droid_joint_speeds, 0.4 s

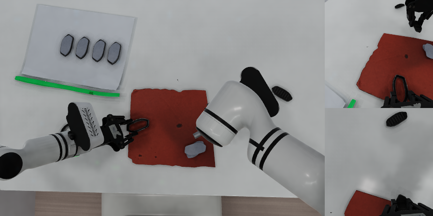R joints 53 81 -150 -81 73 64 114, 312 -214 56, 1 0 -100, -87 -50 -1, 21. L joints -73 -91 15 -88 27 16 60, 297 10 42, 22 -51 -83, -91 -41 1, 29. Camera 282 -191 843, 9 14 -99, 3 -99 -14

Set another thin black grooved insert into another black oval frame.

[0.22, 0.23, 0.04, 0.30, 0.07, 0.07, -0.02, 0.74, -0.15, -0.35, 0.09, 0.08, -0.43, 0.37, -0.05, 0.70]
